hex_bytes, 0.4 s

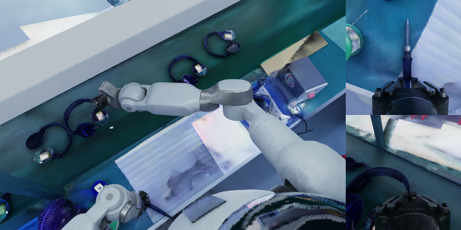R -357 937 458, -73 63 27, 35 0 94, 3. L -100 993 35, 21 98 3, 46 -12 88, 16. Camera 1008, 0 92 39, 100 0 0

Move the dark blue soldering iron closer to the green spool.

800800800800800800FFF8008017F97FF7F07FEFFF
